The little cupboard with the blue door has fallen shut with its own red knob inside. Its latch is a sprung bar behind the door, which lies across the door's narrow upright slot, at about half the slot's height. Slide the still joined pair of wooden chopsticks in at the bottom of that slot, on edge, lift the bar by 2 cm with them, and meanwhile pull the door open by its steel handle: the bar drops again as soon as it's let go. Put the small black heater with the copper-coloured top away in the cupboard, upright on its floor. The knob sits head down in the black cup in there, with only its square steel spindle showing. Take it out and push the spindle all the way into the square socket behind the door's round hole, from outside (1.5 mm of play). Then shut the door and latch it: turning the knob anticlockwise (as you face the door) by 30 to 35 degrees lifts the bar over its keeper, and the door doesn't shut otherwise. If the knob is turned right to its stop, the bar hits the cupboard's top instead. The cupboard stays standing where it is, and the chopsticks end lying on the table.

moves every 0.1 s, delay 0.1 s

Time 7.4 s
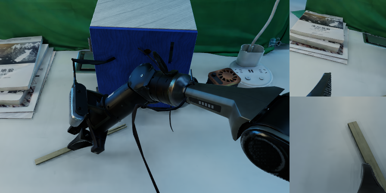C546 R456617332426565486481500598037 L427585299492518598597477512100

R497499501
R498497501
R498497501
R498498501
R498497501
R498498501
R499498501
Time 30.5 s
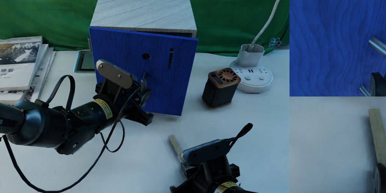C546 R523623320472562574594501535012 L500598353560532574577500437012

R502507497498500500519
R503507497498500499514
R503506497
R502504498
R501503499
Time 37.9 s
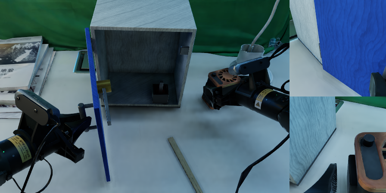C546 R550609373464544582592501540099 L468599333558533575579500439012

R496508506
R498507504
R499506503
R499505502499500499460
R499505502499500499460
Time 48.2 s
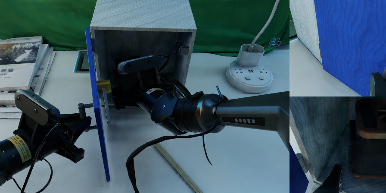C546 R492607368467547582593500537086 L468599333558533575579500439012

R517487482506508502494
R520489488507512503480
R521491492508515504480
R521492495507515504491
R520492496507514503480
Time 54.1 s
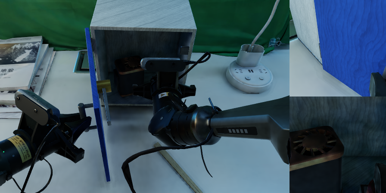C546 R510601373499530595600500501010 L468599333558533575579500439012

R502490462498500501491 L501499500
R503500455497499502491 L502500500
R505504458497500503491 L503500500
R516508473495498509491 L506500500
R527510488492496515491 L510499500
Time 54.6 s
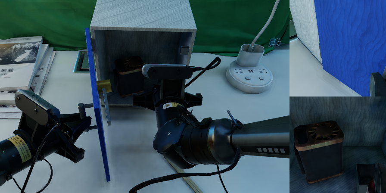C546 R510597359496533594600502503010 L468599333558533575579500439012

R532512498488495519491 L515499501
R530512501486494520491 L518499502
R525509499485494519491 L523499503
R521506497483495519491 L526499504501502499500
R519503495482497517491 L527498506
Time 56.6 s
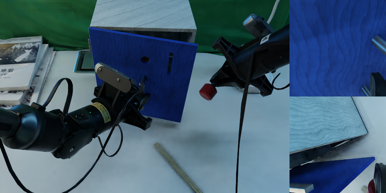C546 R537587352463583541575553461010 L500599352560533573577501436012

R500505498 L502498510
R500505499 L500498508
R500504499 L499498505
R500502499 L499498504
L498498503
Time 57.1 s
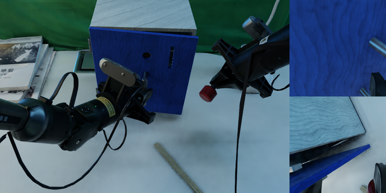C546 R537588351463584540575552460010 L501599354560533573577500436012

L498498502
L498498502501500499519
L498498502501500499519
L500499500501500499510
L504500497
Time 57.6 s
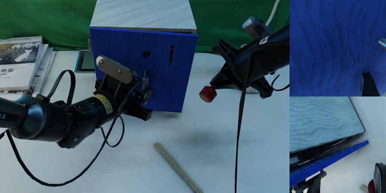C546 R537588351463584539575552459010 L499598356559532574578501438029

L503501497
L503502497
L495499488
L488496479
L492492467501502499509
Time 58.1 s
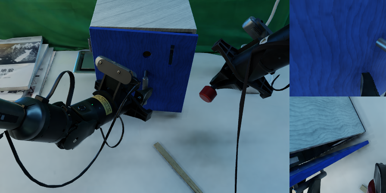C546 R537588351463584540575552459010 L498598355559532574578500437030

L499488462504502497509
L504489468505502497505
L517489476507502496510
L527490481508501495509
L535490481509501495505
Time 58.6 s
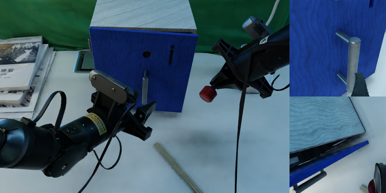C546 R537588351463584540575552459010 L501593343563525573576501435045

L526497486506500497500
L526498491506500497509
L528496495507500497509
L529495496507500497505
L526495496506499497500
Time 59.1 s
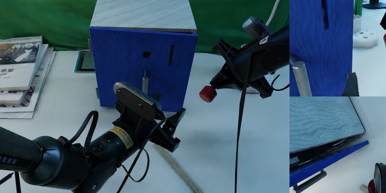C546 R537588351463584540575552459010 L514591337566514574574504433055

L520497497505499498500
L516498498504499498505
L513498498503499499505
L511499498502500499500
L510499498502500499500
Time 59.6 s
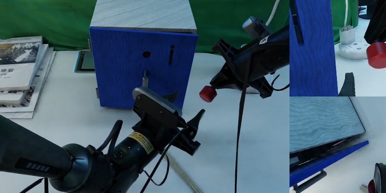C546 R537588351463584540575552459010 L522589336566506575574506433060

L509500498
L510500498502499500500
L510500498502499500500
L506500499
L503501500
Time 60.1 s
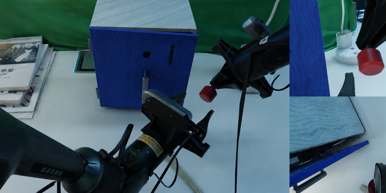C546 R537588351463584540575552459010 L526589336566504575574507434060

hold
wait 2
L504501505501501500500
L508501509
L512502514502502499496
L513502516503502499500
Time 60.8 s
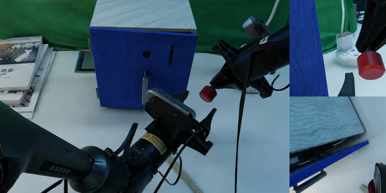C546 R537588351463584540575552459010 L528589337566502575575507434059

L509503512
L507502510
L507501510501502499500
L507501510
L506503509
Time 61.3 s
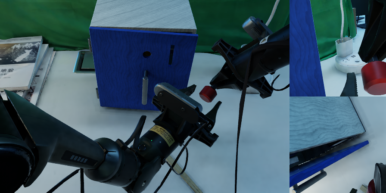C546 R537588351463584540575552459010 L532589342567499574574509433057

L505503507500501500500
L505504507
L505504508500502500500
L505504508
L503504505499502501492
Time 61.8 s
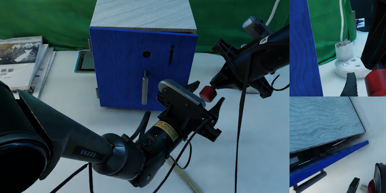C546 R537588351463584540575552459010 L534589345568496573573509432057

L502503502499501501492
L501504501499501501495
L500504501
L500504501
L500503501
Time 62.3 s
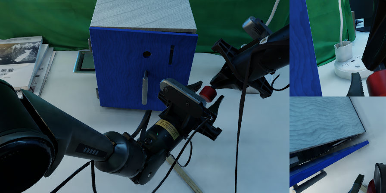C546 R537588351463584540575552459010 L535589346569496573573509432049

L500502501499500501460
L500502501499500501460
L500502500499500500467
L500501500499500500469
L499501500499500500469
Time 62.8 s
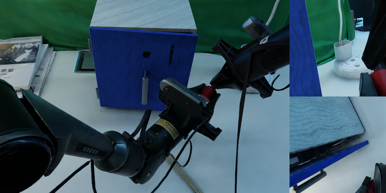C546 R538588351463584540575552459010 L535590346569497572572509432032

L499501500499500500469
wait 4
R499500500500500500516
R499500500500500500516
R500500500500500500512
L500497500
L501495500
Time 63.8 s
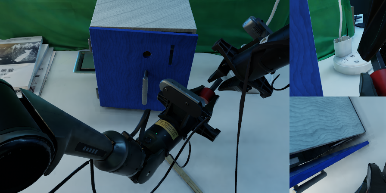C546 R538588351463584540575552459024 L534591346569499572572508431032

L501495500
R503493496 L501496499
R507485492 L500496500
R512474486500500500507 L501496500
R516465483500500500507 L501497500
R514471486 L501498499
R512477488 L496496498498498499490
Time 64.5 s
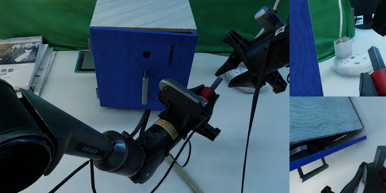C546 R541580348463584540575552459030 L534591346569498572572508431032

R511480489 L492495496495496497490
R508487492 L484492492490492495490
R505492495 L478491490485489493490
R503497498 L474491489482487492490
R503499499 L472492489481487492490
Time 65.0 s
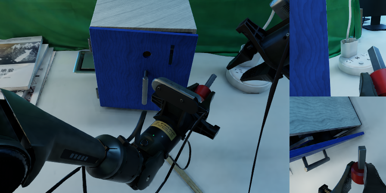C546 R543574345463584539575552459030 L529587344562501578578499438032

R503498499 L471494490481487492490
R503498499 L470495490480487492490
R502498499 L470496491480487492490
L470497491481487492490
L470498492481488492490
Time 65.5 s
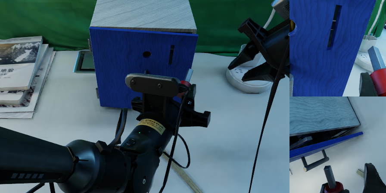C546 R544574344463584539575552459030 L517581341546513588587475458032

L470498491481489492490
L470498491481489491490
L471499491481490491490
L481502492486494494490
L485503499489496496490
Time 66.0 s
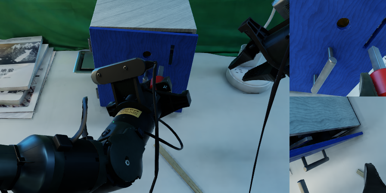C546 R544574344463584539575552459030 L504577339532528591588456483032

L487503505490497496490
L488501508491497496490
L493499505493498496490
L498499506496500498490
L502499506
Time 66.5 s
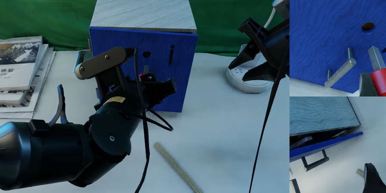C546 R544574344463584539575552459030 L499578341527536589586450494032

L503499508
L504500508
L505502508
L506504508
L506505506499503501490
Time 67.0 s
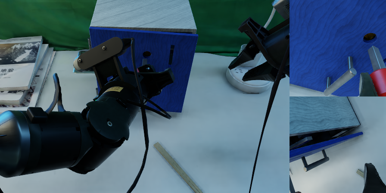C546 R544574344463584539575552459030 L498576344527536589586448495032

L505504503499503501490
L506504501499503501490
L505504500
L505503500
L505504500
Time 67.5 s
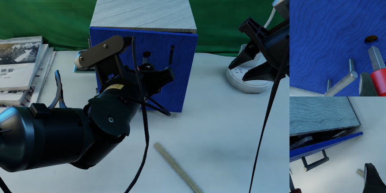C546 R544574344463584539575552459030 L498576345527536589586449495032

L504503500
L503502500
hold
hold
hold
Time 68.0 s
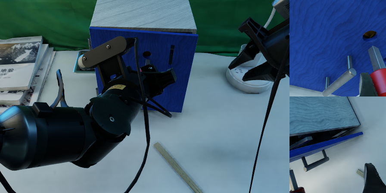C546 R544574344463584539575552459030 L499577345529537588586449494032

hold
L500499503
L499498505
L499497507
L499497508
L500498505
L500500502
hold
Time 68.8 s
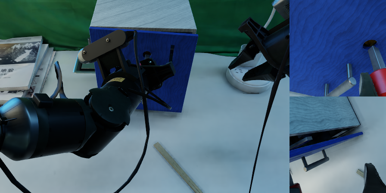C546 R544574344463584539575552459031 L499576348529537588586449494032

hold
L500500503
L500500505
L500500507
L501500507
L501499508
L501499508
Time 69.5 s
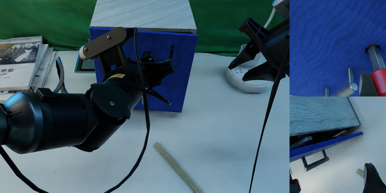C546 R544574344463584539575552459031 L499576350529537588586449494032

L501499508
L501499508
L501499507
L501499507
L501499508
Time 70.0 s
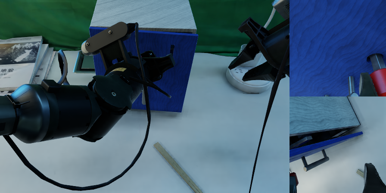C546 R544574344463584539575552459031 L499576354528538588586449494032

L501499507
L501498507
L501498508
L501498506
L500500500
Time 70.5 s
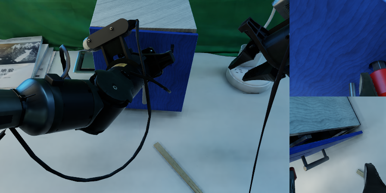C546 R544574344463584539575552459031 L500577356529538588586449494032

L500500500
hold
hold
L499500501501499500490
L499501501502498500490
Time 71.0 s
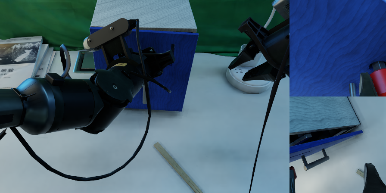C546 R544574344463584539575552459031 L500577357529538588586449494032

L500501501504497500490
L500501500505496500490
L500501499505496499490
L501502498504497499490
L501501501502498499490
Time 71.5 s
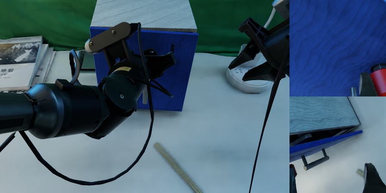C546 R544574344463584539575552459031 L500577357526533591586450494032

L500501504
L500500506
L500500508
L500500500500500500490
L500500500
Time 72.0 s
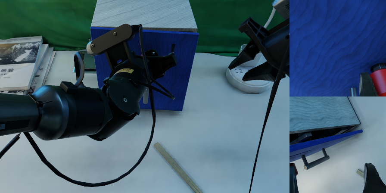C546 R544574344463584539575552459031 L500577358526532591586449494032

L500500500
L499500499
L498500499
L497500498
L497500498
L497500498500500497490
L497500497500499494490
L498499497499499487490
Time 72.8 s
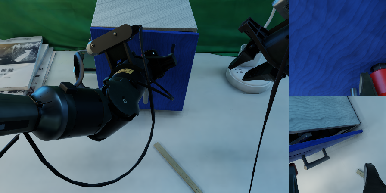C546 R544574344463584539575552459031 L500577358526532591586449493032

L498499497499500482490
L498499497498500478490
L498499497498500477490
L498499497498500477490
L498499497499500477490
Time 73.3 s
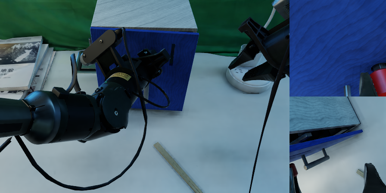C546 R544574344463584539575552459031 L500577358533525591571429494032

L498499497499501477490
L498499498499500477490
L499499499499500480490
L499499499499499485490
L498499501499498490490
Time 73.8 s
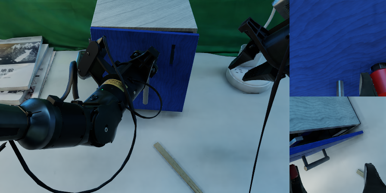C546 R544574344463584539575552459031 L500577357540517590549413495032

L499499503500497495490
L499499505500496497490
L499499507500495497490
L499498508500494498490
L499498508500494498490
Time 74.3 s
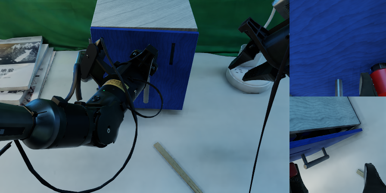C546 R544574344463584539575552459031 L500577358538515591544410496032

L499499505500496499490
L498499503
L498499502
L498499502
L498499502
L498499501
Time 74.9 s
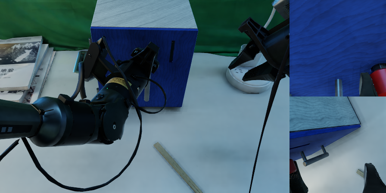C546 R544574344463584539575552459031 L501577360536515592544410498032

L499499501
L499499501
L499499501
hold
hold
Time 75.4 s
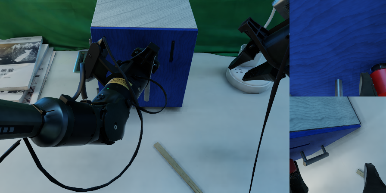C546 R544574344463584539575552459031 L501577360535515592544410498032

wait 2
L499499501500499503490
L499499501500499506490
L499500501500499513490
L500500501500500517490
L500500500499500520490
L500500500498500520490
